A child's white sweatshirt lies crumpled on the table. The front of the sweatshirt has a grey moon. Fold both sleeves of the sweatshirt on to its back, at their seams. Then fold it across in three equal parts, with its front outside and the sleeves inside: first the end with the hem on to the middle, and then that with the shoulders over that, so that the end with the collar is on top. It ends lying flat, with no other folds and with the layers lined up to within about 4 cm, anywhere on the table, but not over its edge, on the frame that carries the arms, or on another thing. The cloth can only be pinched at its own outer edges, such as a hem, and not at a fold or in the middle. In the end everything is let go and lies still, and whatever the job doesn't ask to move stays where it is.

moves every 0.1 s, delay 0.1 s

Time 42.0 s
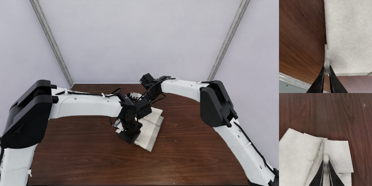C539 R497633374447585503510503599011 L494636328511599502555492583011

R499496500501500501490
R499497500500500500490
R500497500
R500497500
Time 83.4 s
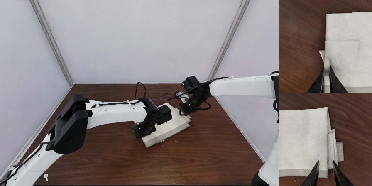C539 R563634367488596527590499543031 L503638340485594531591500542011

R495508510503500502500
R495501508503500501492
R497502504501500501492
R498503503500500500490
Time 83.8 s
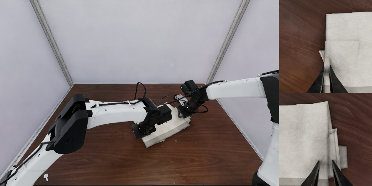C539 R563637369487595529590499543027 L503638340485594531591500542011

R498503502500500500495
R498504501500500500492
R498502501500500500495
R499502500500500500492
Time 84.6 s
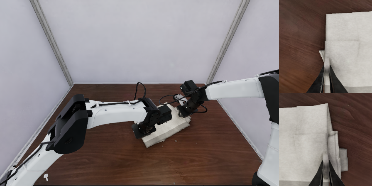C539 R562638370487595530590499543012 L503638340485594531591500542011

R500502498499500500490
R500502498499500500490
R500502498
R500502498
R500501498
R500501498
R501501498
R501501498
R501501498
hold
R501501498
R501501498
R496496495499502499490 L490495501500503500490
R491491491499505499490 L479490502500506500490
R481489483499510499490 L464488504500511500490
R472487476500513500490 L455483510501514498490
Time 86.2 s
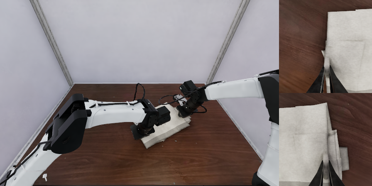C539 R561638369488595530592499540011 L499639338484594530592503540011

R462486470500517501490 L451481517502517496490
R461485467501520501490 L452480522502520494490
R462485467501524500490 L455483523502523493490
R462485468502526500490 L456486522502525493490
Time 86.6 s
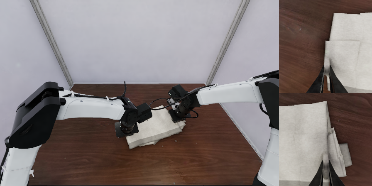C539 R549638359493595529595498530011 L480637340485594530596506527011

R466475476500525500490 L463480522499523494490
R469465484498524500490 L469472521497522494490
R480452503495520500490 L483458524494518494490
R490443515493517500490 L488451522490514495490
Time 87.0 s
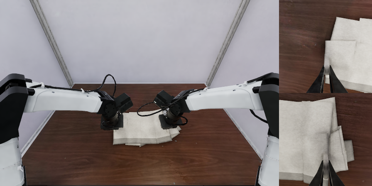C539 R536634348498597525599498514011 L467633346493595529599504511011

R501442525492511499490 L495447524488510497490
R508445529490507498490 L498446525488508498490
R512456533490504497490 L495463525487506501490
R513465534491502497490 L490480523485505504490
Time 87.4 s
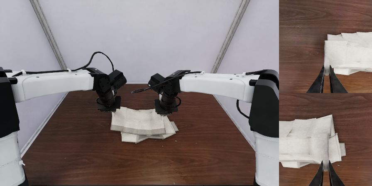C539 R532619357499598519600500502011 L467614359502597526600497503011

R512478534493499497490 L489495525487504504490
R512487534496498498490 L489501528490503503490
R510498535500497498490 L491510528495503502490
R509505536503498498490 L494515529498503501490
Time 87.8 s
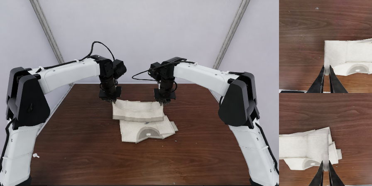C539 R532616370501599513600499499011 L465612370500598518600500502011

R507501525504498499490 L495513519
R505493517505498500490 L497506511
R504484510505498500490 L498498505
R503481509506498501490 L500494504
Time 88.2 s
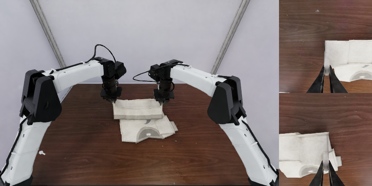C539 R533621375503599511600497500011 L464617375498599516600502501011

R503481510506499501490 L499494504
R503482510506499501490 L499495503
R503482509505499501490 L499496503
R504484508505500501490 L499496502
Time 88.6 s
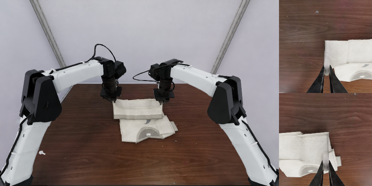C539 R533620376502599512600498501011 L464617375498599516600502500011

R503488505504500500490 L500496502
R503493501 L501496501
R501493499 L502496501
R500494499 L501496501
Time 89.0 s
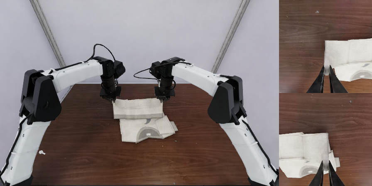C539 R534618378502599514600497501011 L464617376499599515600501500011

R500495498 L501496501
R500497498 L501497501
R500500498 L501497501
R500504498 L501497501
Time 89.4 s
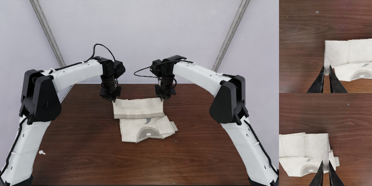C539 R534615378501599516600498501011 L464617376499599515600501499011

R500506498 L501497501
R499506498 L501497501
R499504499 L501497501
R499504500 L501497500
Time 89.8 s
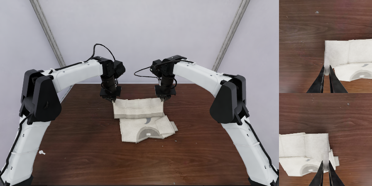C539 R534616378502599516600498501011 L464617376499599516600501499011

R500503500 L500497500
R499503500 L500498500
R499503500 L500498500
R499503500
R500502501
R500502501
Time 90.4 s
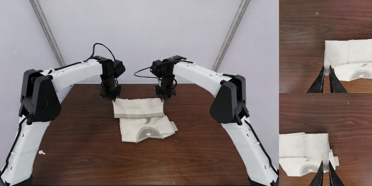C539 R535616377502599515600498501011 L464616376500599516600500499011

R500502501
R499502501
R499501501
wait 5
R499512508502500500490 L500511507503500500490
R499523516505500500490 L500522515505500500490
R499535520508500500490 L500533520508500500490
R501542521509500499490 L499542522509500501490
R500537521511500500490 L498545521510500501490
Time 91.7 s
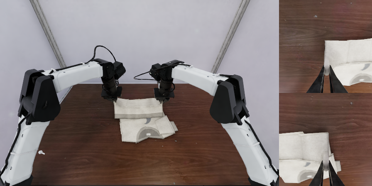C539 R534624379503598517600497501011 L465620379501598520600499500011

R497527523514500502490 L499542520511500500490
R495521521514499503490 L501539517511500500490
R494518517513499503490 L502535515510500500490
R493504515512499503518 L503523513508500500517
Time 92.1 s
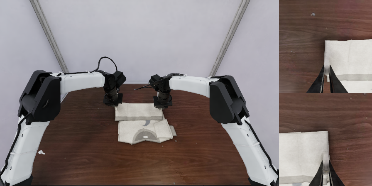C539 R535638382505597523600495500011 L464633382501596527600499500011

R494495511509499503518 L502515509506501500517
R496495508506499502534 L501512505504501501533
R498495503503499501519 L499513500501501502520
R500495500502499500512 L498512498500501503512
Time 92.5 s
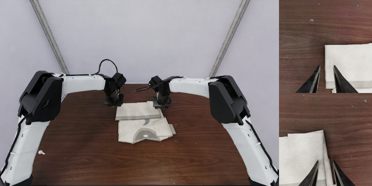C539 R534640386502595530600498500039 L465634385502594533600497501039

R500495500 L498511497
R500495499 L498511497499501503500
R500495499 L498511496
R500495498 L499508498
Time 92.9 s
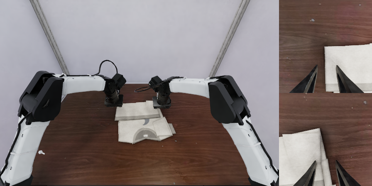C539 R534640386502595531600498500045 L465635385501594534600499501045

R499495499 L499507498
R499495500 L499507498
R499496501 L499506498
R499496501 L499506498
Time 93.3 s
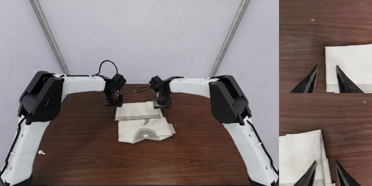C539 R534639386502595531600497501045 L464636385501594534600499500045

R499497501 L499506498
R500497501 L499506498
R500497501 L499505499
R500497501 L500503499
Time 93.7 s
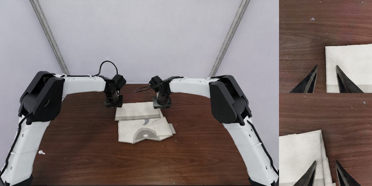C539 R534639386502595531600497501045 L464637385500594534600500500045

R500498501
hold
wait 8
R499490497500496498500 L500487495499504499500
R499481494499491496500 L500475490498509498500
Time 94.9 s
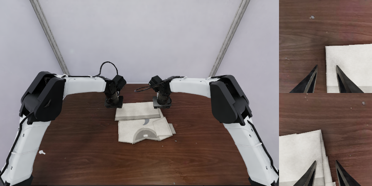C539 R534639385502595531600497501045 L464638385500594533600500500045

R498477491497483492500 L501469486497515497500
R497475490496477490500 L502463482497519495500
R498479488495473487500 L503460480498522493500
R500485485493470485500 L502462478497524493500
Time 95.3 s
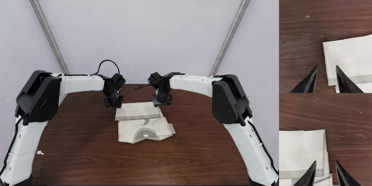C539 R533632385503595531599492515045 L465633381505595530599499488045

R502490482492468484494 L501466476497526492495
R502493481491467483494 L500468475497528492495
R502498480490466482494 L500470471498530491495
R501500479489466482500 L502469469499531490500
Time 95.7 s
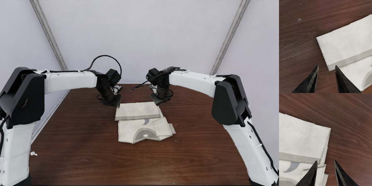C539 R532625381506595529589481542040 L466626376516595526594493466041

R499504479489466482500 L504469467500532489500
R500511478487466482500 L506469466501533488500
R501518477486466481500 L506472465502533487500
R501522476485466481500 L506474463503534486500
